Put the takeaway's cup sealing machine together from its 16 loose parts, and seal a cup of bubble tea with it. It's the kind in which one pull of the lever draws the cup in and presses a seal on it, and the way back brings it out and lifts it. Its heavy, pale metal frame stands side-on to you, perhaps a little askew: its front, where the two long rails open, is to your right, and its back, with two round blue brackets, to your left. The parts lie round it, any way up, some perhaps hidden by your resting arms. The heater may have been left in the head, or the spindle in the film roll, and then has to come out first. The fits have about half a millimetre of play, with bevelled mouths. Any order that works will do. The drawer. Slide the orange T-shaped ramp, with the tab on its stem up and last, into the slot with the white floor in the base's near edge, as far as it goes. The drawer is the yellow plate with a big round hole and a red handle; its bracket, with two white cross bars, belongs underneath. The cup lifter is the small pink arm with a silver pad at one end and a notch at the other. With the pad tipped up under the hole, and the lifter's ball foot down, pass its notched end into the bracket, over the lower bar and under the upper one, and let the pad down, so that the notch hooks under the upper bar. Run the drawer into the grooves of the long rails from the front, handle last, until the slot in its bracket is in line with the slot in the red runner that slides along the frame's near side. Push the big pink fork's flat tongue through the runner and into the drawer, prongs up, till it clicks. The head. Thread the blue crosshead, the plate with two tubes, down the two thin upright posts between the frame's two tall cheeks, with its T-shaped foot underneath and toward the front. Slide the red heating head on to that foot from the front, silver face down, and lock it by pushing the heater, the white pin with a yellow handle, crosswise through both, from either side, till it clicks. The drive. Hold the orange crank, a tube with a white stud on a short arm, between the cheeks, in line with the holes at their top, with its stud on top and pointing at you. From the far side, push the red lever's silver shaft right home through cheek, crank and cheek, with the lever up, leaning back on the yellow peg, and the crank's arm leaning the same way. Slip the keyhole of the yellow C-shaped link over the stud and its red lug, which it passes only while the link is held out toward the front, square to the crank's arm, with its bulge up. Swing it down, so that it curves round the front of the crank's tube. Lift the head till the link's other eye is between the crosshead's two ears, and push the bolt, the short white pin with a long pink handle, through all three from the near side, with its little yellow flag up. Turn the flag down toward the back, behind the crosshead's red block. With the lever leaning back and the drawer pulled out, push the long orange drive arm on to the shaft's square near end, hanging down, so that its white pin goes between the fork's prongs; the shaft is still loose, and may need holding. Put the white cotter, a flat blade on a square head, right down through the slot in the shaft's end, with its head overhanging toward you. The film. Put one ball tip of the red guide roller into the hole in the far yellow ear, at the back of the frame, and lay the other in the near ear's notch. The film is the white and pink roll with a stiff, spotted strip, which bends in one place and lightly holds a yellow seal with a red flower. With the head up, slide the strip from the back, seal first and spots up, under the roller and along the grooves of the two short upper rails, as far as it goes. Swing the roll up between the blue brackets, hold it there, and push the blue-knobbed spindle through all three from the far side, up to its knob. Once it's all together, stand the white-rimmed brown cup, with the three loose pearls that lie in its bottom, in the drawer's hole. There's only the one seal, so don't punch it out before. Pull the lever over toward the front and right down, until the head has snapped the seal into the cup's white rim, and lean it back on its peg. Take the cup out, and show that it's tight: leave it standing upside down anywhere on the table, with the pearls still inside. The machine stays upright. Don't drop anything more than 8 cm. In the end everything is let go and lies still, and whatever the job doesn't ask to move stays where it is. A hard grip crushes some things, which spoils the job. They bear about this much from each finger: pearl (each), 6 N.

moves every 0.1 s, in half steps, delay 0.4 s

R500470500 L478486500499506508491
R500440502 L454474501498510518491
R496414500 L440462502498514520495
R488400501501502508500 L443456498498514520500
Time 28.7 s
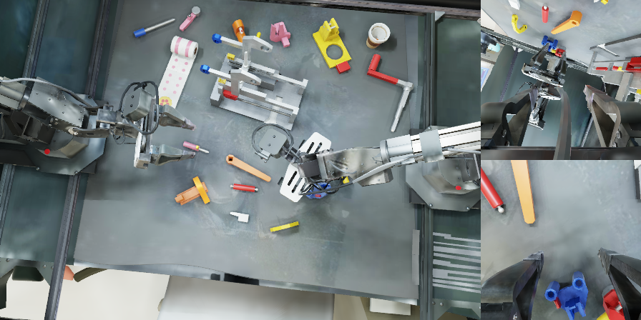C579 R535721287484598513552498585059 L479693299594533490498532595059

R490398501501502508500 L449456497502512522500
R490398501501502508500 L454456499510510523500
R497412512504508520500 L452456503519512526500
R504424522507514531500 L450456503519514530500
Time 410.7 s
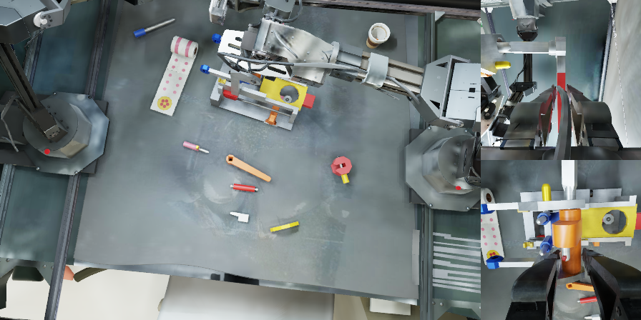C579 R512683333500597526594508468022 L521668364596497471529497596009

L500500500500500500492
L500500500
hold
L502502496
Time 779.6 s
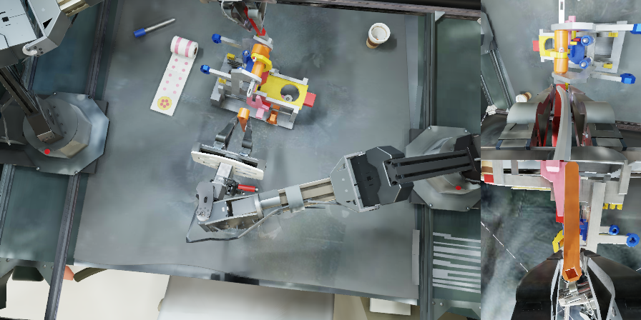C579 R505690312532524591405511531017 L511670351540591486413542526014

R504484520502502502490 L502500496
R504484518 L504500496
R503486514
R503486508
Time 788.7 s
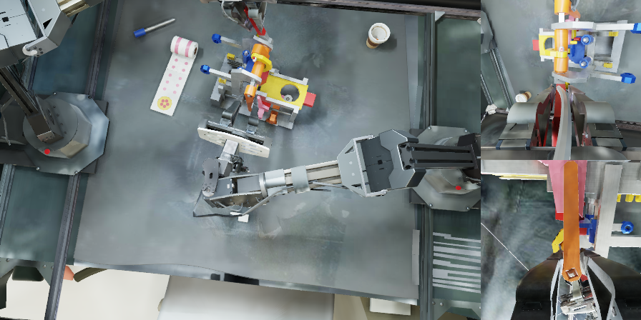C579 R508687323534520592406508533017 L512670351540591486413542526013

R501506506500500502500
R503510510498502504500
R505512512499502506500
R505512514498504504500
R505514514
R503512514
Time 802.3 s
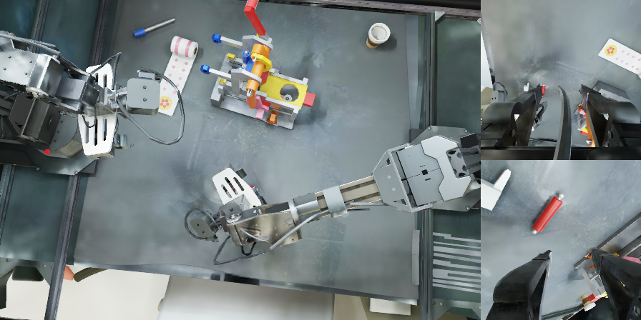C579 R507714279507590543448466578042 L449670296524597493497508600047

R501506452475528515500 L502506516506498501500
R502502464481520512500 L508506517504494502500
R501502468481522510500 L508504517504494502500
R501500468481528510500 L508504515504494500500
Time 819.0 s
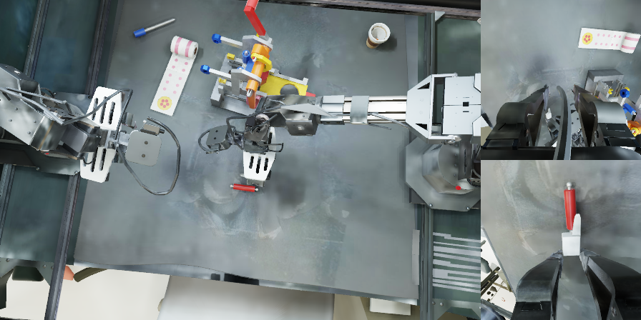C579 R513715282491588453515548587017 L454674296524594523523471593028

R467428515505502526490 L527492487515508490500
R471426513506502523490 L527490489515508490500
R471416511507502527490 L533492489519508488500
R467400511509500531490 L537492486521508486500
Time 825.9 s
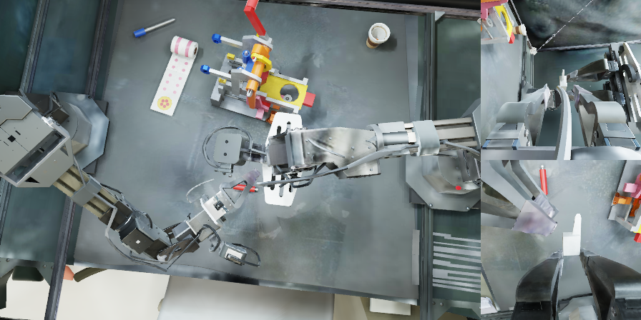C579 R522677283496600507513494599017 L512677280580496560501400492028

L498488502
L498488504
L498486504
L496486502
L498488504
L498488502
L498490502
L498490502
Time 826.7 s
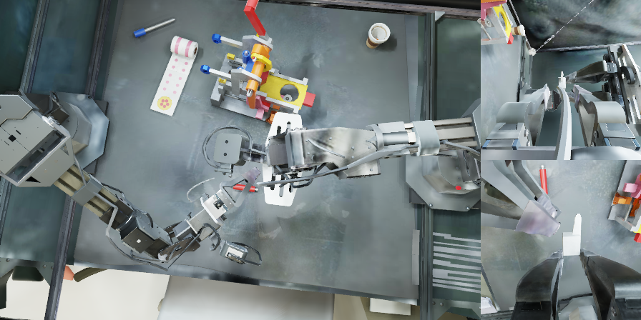C579 R522677283496600507513494599017 L512677280580495560500400492028

L498492500
L498490500
L498492500
L500492502
L500492502
L498492500
L498492500
L500492502
L498492500
L498492500
L498492500
L498492500
L504492504
L509494507
L511498507
L513498509500502500500
L515498509
L513498507
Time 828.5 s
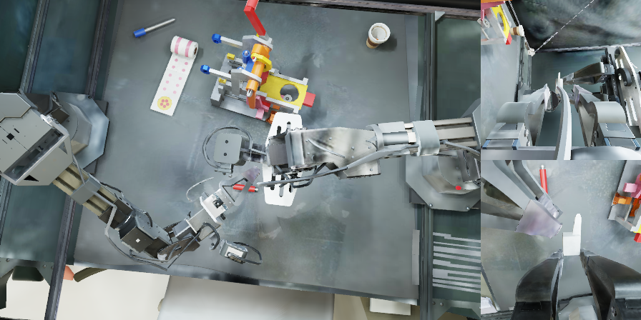C579 R522677283496600507513494599017 L512676281579495561500400492028

L513500507
L515502509
L513502505
L515502505
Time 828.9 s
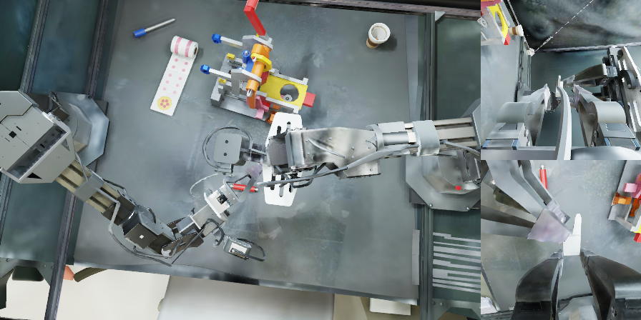C579 R522677283496600507513494599017 L514676283580495560500400492028

L515502507
L515502505502502502500
L510504503
L508504499
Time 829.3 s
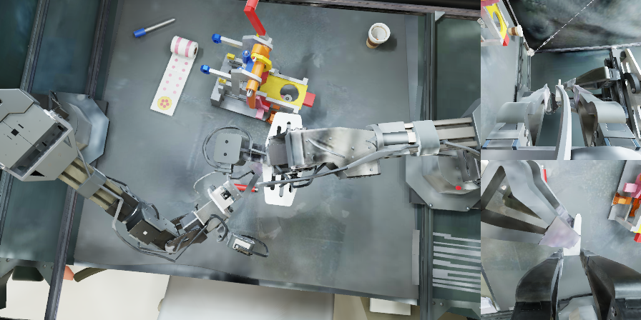C579 R522677283496600507513494599017 L515676284580495560500400492028

L506504497
L504504496
L504504498
L504504498
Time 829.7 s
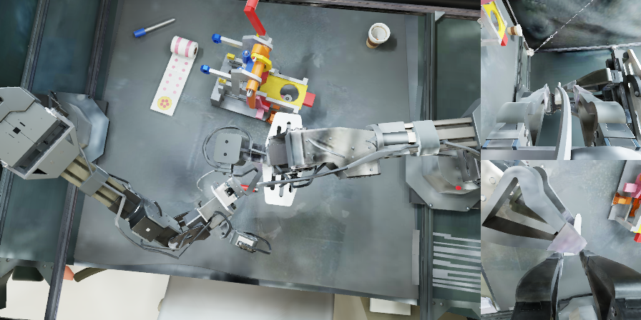C579 R522677283496600507513494599017 L517676285580495560500400492028

L504504496
L504504498
L504504498
L504504498
L502504498
L502506500
L502506500
L502506500
L502504500
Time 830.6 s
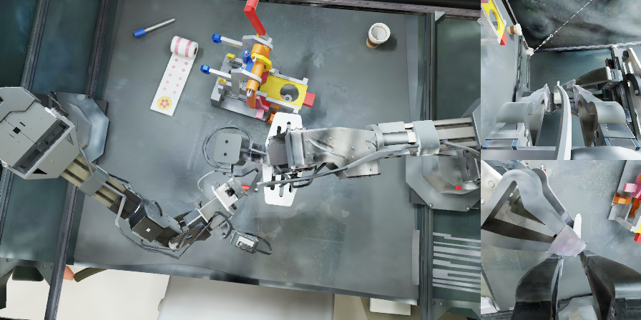C579 R522677283496600507513494599017 L517675285580495560500400492028

L500504502
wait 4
L500502500500500500472
L500502500500500500472
L500502500500500500486
L500500500500500500492
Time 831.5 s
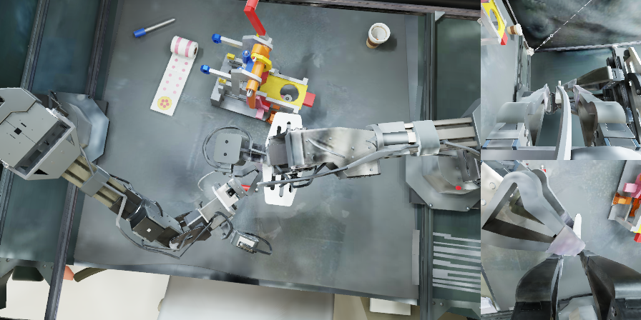C579 R522677283496600507513494599017 L517676285580495560500400492028

L500500500500500500492
L500500500500500500492
hold
hold
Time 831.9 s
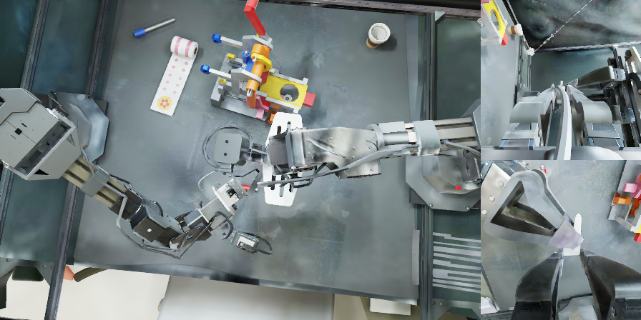C579 R522677283496600507513494599017 L517676285580495560501400492010

hold
hold
hold
R500502500500500500521
R500502500500500500521
R500502500500500500516
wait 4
R502490500
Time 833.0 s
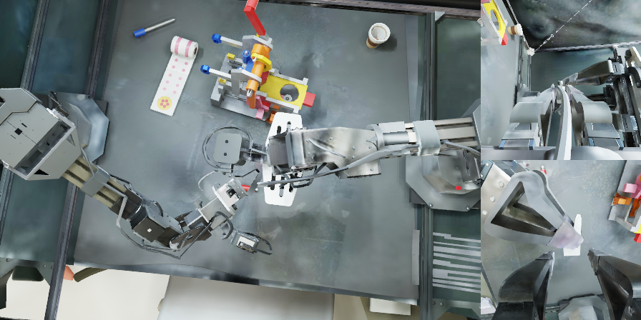C579 R522677283496600507513494599037 L517676285580495560501400492010

R502478500
R502468498
R500464496
R500464496
R499466494
R499480494
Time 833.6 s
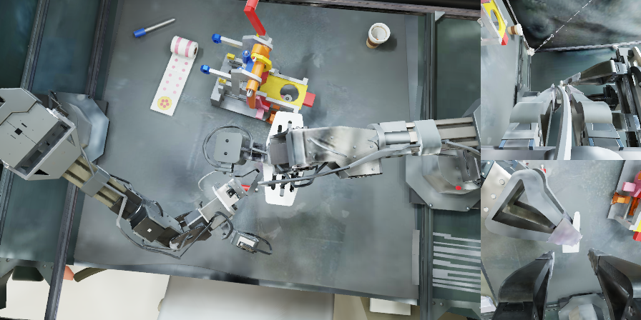C579 R522675283496600507513494599037 L517676285580495560501400492010

R499492494
hold
R498504498
hold
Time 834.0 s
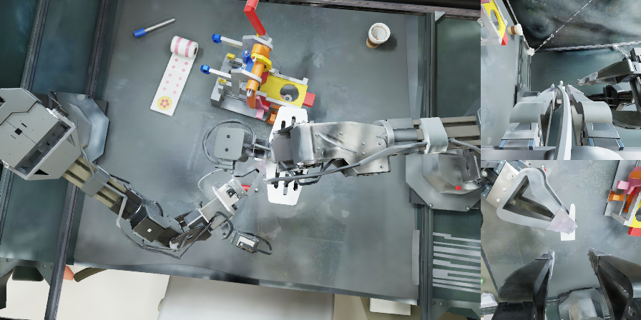C579 R523669283495600507514494599037 L517676285580495560501400492010

R496504498
hold
R498504498
R498504498
R498504498
R498504498
R498504498
R498504498
R498504498
R498504498
R498504498
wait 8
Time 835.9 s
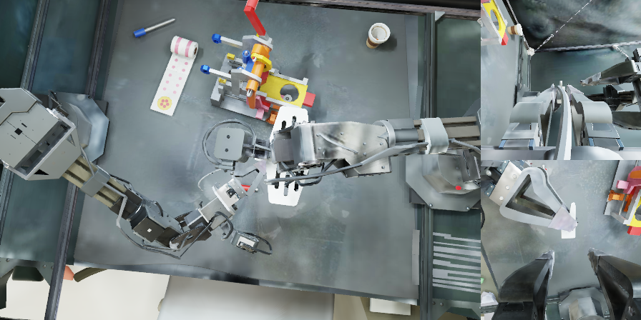C579 R522668282496600507514494599037 L517676285580495560501400492010

hold
L496500496491496487492
L491500495481494474492
R490502505493510509492 L489500491475492466492
R479504508486520518492 L489500489475492466492
R479502512482526522495 L488500485475492466492
R486498518480530524500 L488502485475492466492
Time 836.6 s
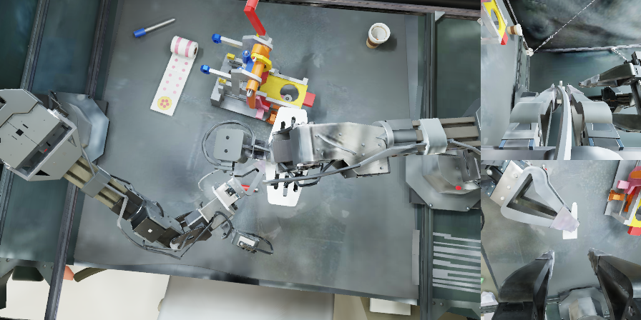C579 R522669282496600507513494599037 L517676286578493562493400497010

R489494515479532526506 L488502485473492467492
R491494513479532528506 L489502487473492467492
R491494511479530528500 L487502487474492464492
R489494511479530526500 L489500489474492464492
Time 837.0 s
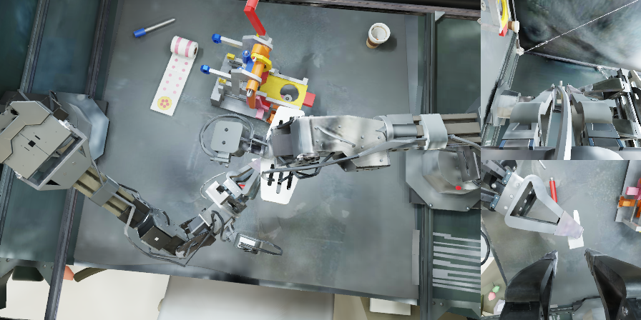C579 R518670282486599499525505597029 L515676285572486568471405511010

R491496513479532526500 L487502489475492466492
R491498513479532526500 L487502489473492467492
R491496515479530526500 L487502487475492466492
R491496513479530526500 L489502487473492467492
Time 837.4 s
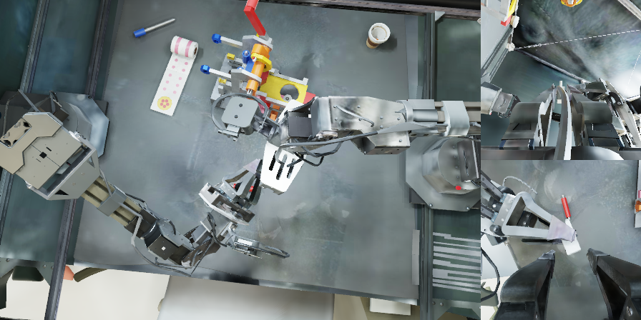C579 R516670282469595490539522589034 L514676284565483574450417524010

R489496515479532526500 L489502487475492466492
R489498515479532526500 L489502489475492466492
R488498517479532526500 L487502487475492466492
R488498517479530526500 L489502489473492467492
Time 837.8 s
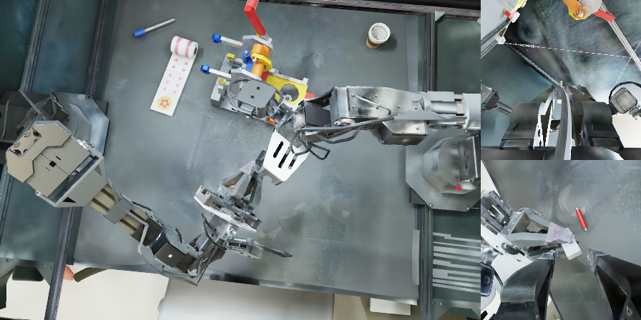C579 R514670283453587485549540578034 L512676283556482581432434533010

R484500520478530524500 L489504489473494467492
R478502524480532524500 L487504489475494468492
R486502520487522515500 L487504489475492468492
R496500517495512509500 L489504489473492467492
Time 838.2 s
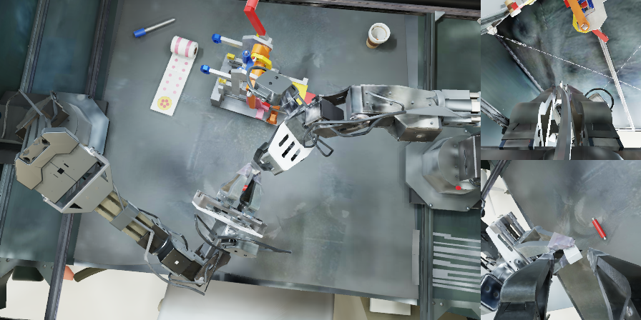C579 R511670284438577484554557562034 L510676282548484586418457537010

R501500514498506504500 L489504489473492467492
R503500510 L489502491473492467492
R503500512 L489502491475492468492
R505500510 L489504491475492468492
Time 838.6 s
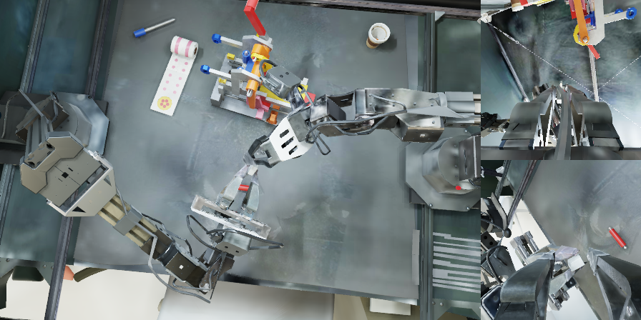C579 R508670285429569485555567550034 L509676282540488591409483538010

R505500512 L489504493475494468492
R503500512 L489504493473494469492
R503502510 L491504495473492469492
R503502512 L491500495473492467492
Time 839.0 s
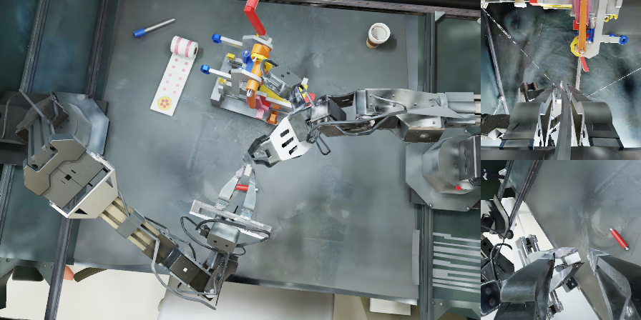C579 R508670285428568486555568550034 L507676281533495594406510533010

R503500512 L490498499473492467492
R505502510 L490498501473494469492
R503500510 L493494507475494474492
R505502510 L497490510480496480492
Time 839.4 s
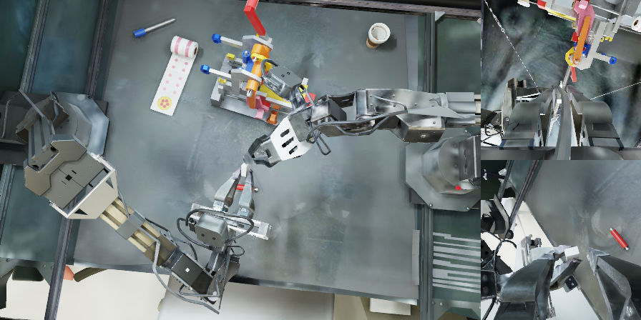C579 R508670285428568486554568549034 L506678281528504596410535525010

R505500510 L498490516484496483492
R503500510 L498490520484496485492
R503500512 L498492518489498489492
R503502512 L497492512493500495492
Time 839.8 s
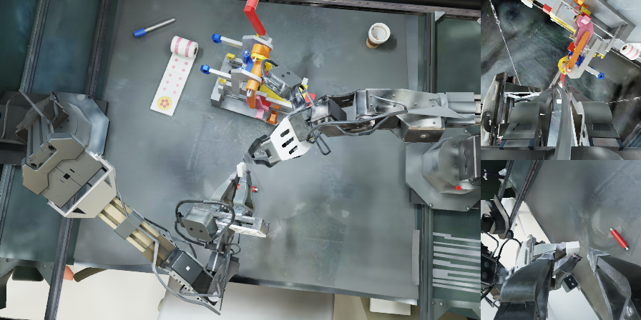C579 R508670285428568486554568549034 L505680281526511596417553516010

R505502510 L497490508
R503502510 L496488504
R503502512 L496490504
R505500512 L496488504
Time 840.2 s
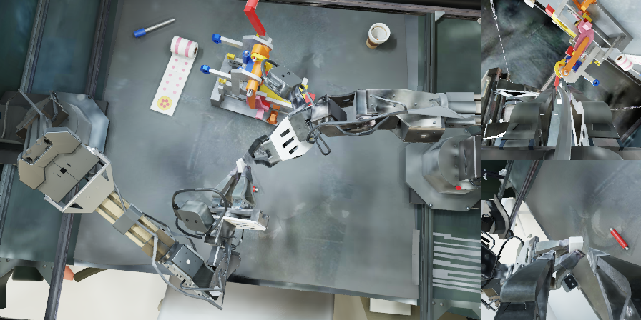C579 R508670285428568486554568549034 L505680283525515596421560511010

R503502512 L496490504
R503502510 L496488504
R503500512 L496490504
R503498512 L496490504
R503500510 L498490504
R503500512 L496490504
R503500510 L498490504
R503500512 L496490504
R503500510 L496488504
R503502510 L496488504
R503500512 L496490504
R503500512 L496490504
R503500510 L496488504
R505502510 L498492504
R503502512 L498494504
R503500510 L498494504
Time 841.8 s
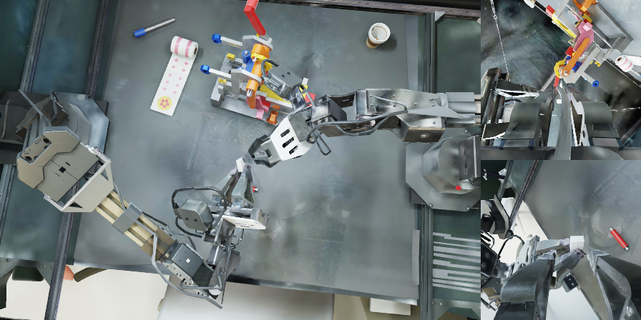C579 R508670285428568486554568549034 L505680284525515595421560511010

R503500512 L498494504
R503500512 L498496502
R503502510 L498496502
R503500510 L498496502
R503500510 L498496502
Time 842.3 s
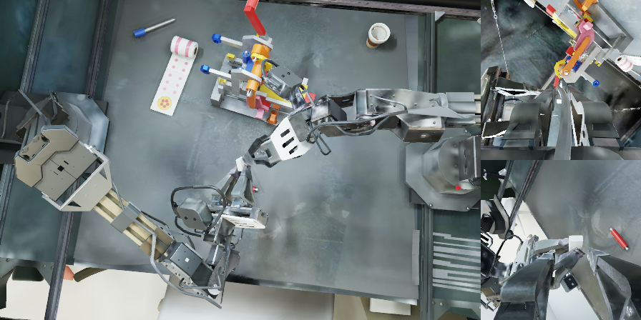C579 R508670285428568486554568549034 L505679284526516595421561511010

R501504510 L498496502
R497510508
R495512509
R495516509
R493520507
R492520505
R494522505
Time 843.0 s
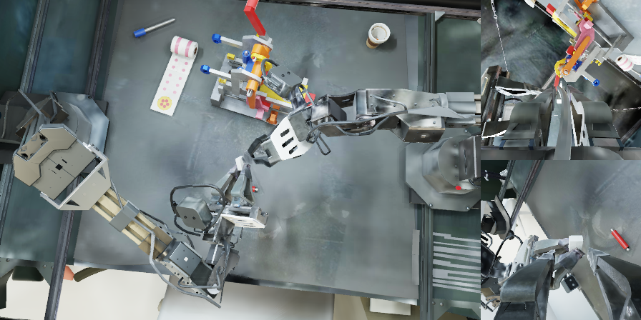C579 R507670285427567486554568549034 L505678284526516595421560511010

R492520505
R492520503
R492522503502502498500
R492522501
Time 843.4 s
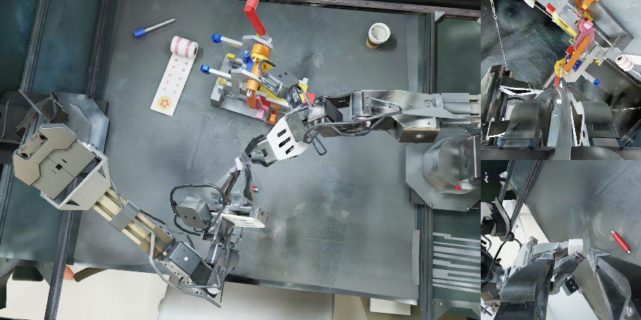C579 R506672286427567486554568549034 L505678284526516595421560511010

R492518499
R492516499
R492518499
R492516499
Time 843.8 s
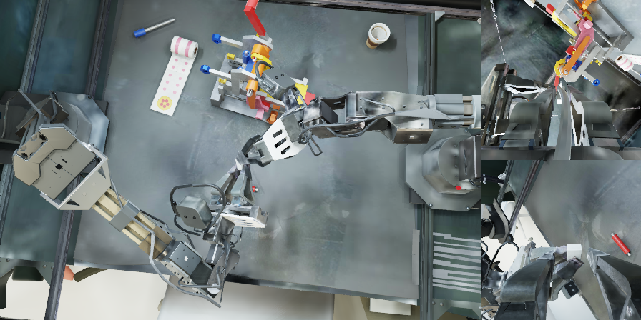C579 R505674286428568487555568548034 L505678284525516595421560511010

R492516499
R490516499502502500500
R492514499
R494510499
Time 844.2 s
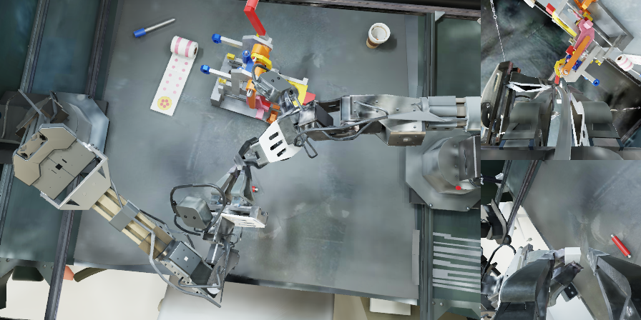C579 R503676286428568487555568549034 L505678284525516595421560511010

R496506500
R496504502
R498504500
R498504502
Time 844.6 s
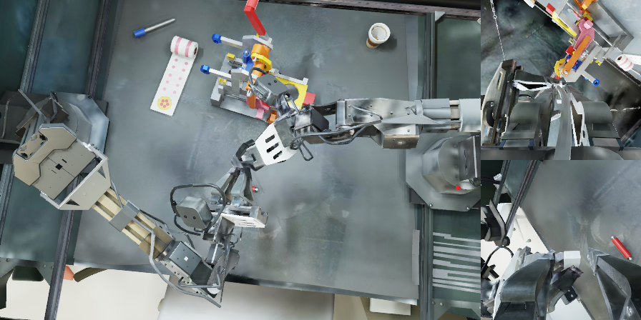C579 R502678285428568488556567549034 L505678284525516595421560511010

R498504502
R498502502
R498502502
R498504502
R498504502
R498504502
R498504502
hold
R498504502
R498504502
R498504502
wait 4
R500500500500502500465
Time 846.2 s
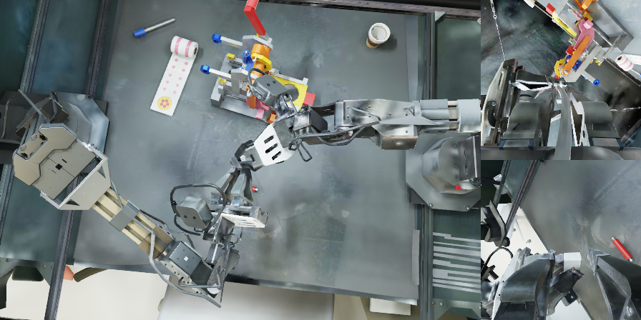C579 R502678285428568489556567549034 L505678284525516595421560511010

R502500500500500498465
R500500500500500500479
R500500498500500498483
R500500498500500500483
R500500498500500500483
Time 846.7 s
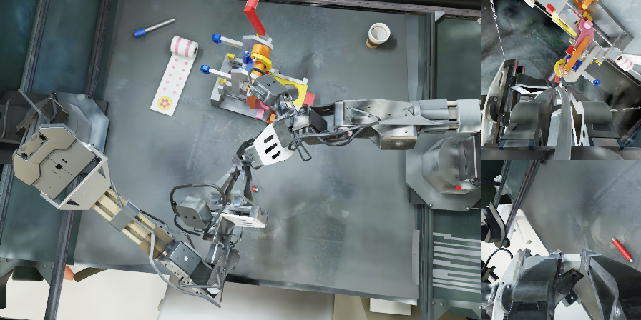C579 R502678286428568489556567549017 L505678284525516595421560511010

hold
hold
hold
hold
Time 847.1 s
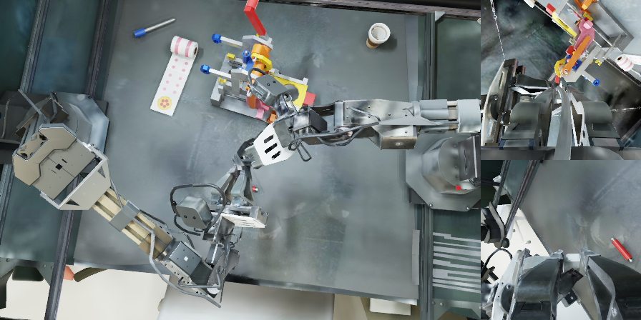C579 R502678286428568489556567548017 L505678284526516595421560511010

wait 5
L500500500500498500516
L500500500500500500516
L500500500500500500512
hold
R501498506
R500498504
hold
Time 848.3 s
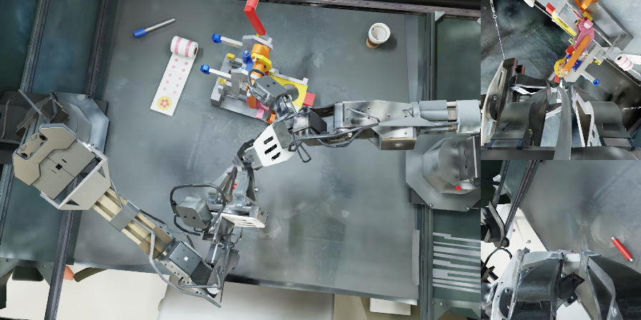C579 R502678285428568489556567548017 L504678284525516595421560511024

L499498488
R500498504 L494498477
R500498504 L493496469
R500498504 L493502467
R500498504 L495508468
L496510476
R500496504 L496512478
L496512476
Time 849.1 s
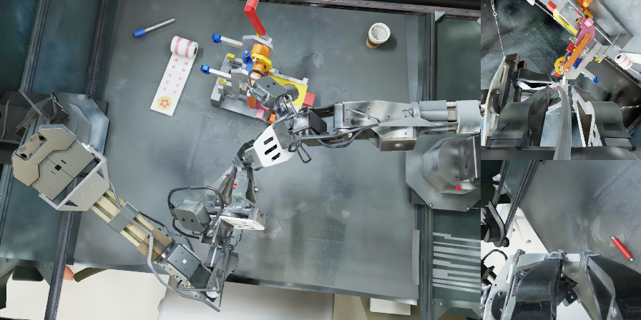C579 R502678285428568489556567548017 L504676282525516595421561510024

L495510472
L495510472
L496512478
L498512484
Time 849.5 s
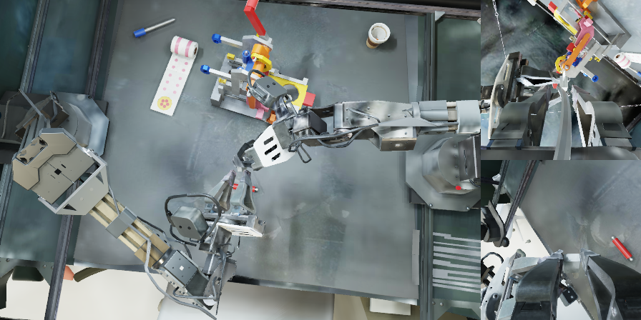C579 R502678285428568489556567549017 L503676280525516596422561510024

L499512488
L499514490
L499514490
L501514488
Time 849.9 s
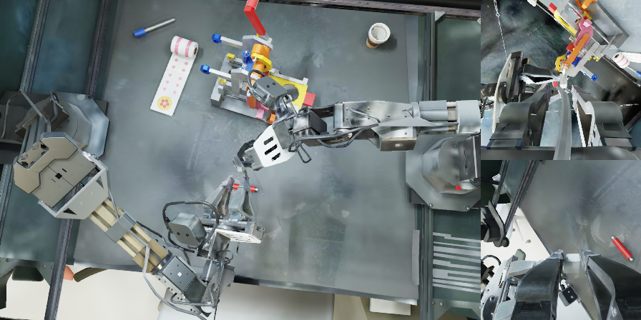C579 R502678285428568489556567549017 L502675277525516595422561510024

L499514490
L499512490
L499514490
L499512490
L499512490
L501512490
L501514490
L499512490
L499512490
L499514490
L499514490
L501512490
L499512490
L501512490
L499512490
L499514490
L499514492
L499514490
L499514490
R499500510514494499490 L485512495499512512500
R498498518528488499490 L470510501498524522500
R496490537536484500490 L460502506495534527524
R493482547540484502490 L457498508493536527524
R490476565538484502490 L455498509493536529513
R488474578540486502490 L455502511495534529500
R488472584538488502490 L457504508497534528500
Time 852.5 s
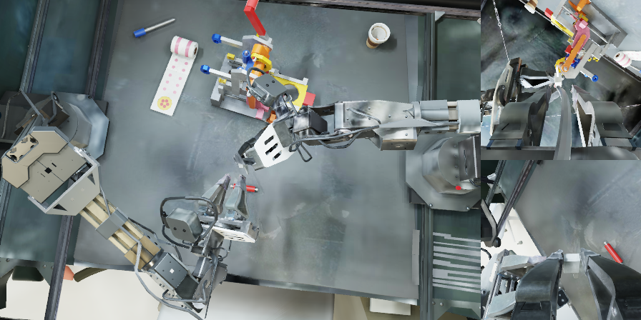C579 R502678288429570494553560560017 L499676279533520592417553518035

R488476584536486500490 L459506508497534528500
R489484555524490500490 L470508505498524520500
R490488557524492500490 L470506505496524521500
R488488563530490499490 L464510506496528524500
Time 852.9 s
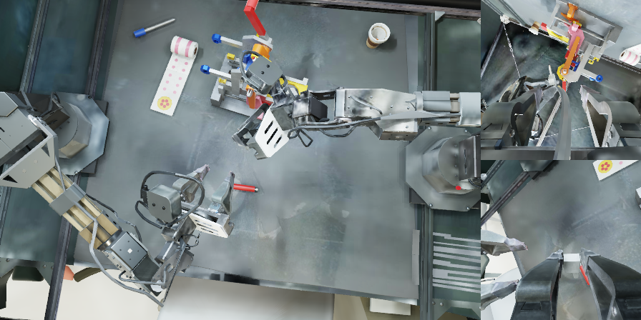C579 R501674301428569504545543578017 L492675281547531583415540534047

R487484570536488500490 L459508508497532526500
R489482569538488502490 L456508506497534528500
R489486551538486502490 L456508506497536528500
R488490537538484502490 L457508508495536529500
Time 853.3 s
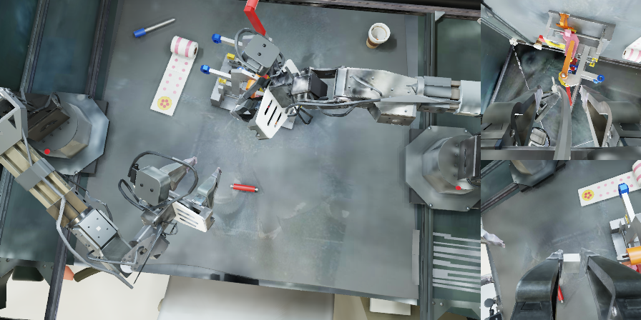C579 R500671312427568511539527588017 L486674284555540573416529546047

R490498519524490502490 L457510508495534529500
R493504507508496499490 L457512508497534530500
R496508502 L458512506497534530500
R496510502 L457512508497532528500
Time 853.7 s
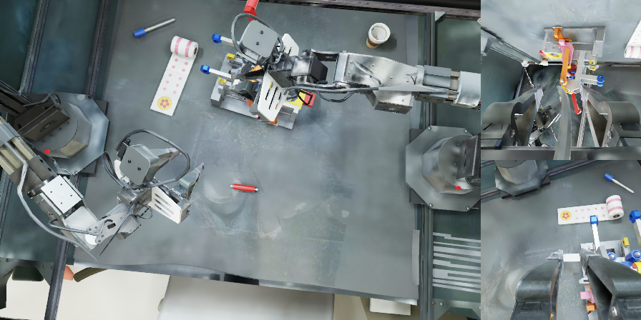C579 R499668322425563521530504595017 L479673287561552559424518563047

R496510502 L459512510497532528500
R496510500 L459512512497532530500
R496510500 L459514510495530531500
R496508500 L459512510495530531500
